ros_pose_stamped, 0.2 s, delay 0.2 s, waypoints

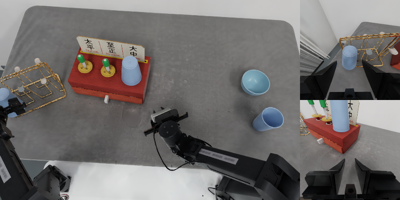R 278 -47 92, 79 36 -50, 44 -90 6, 30. L 241 510 166, 67 45 -59, 51 -86 -8, 73. Camera -1 -8 876, 38 0 -92, 5 -100 2
right_pose: {position: {x: 0.2777, y: -0.0466, z: 0.0919}, orientation: {x: -0.841, y: -0.211, z: -0.490, w: 0.089}}
right_gripper: {position: 0.0299}
left_pose: {position: {x: 0.2408, y: 0.5104, z: 0.1661}, orientation: {x: -0.865, y: -0.217, z: -0.426, w: 0.156}}
left_gripper: {position: 0.0731}

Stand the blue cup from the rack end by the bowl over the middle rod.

right_pose: {position: {x: 0.2779, y: -0.0464, z: 0.0924}, orientation: {x: -0.841, y: -0.209, z: -0.491, w: 0.087}}
right_gripper: {position: 0.0308}
left_pose: {position: {x: 0.2562, y: 0.5227, z: 0.1587}, orientation: {x: -0.881, y: -0.122, z: -0.442, w: 0.118}}
left_gripper: {position: 0.0793}
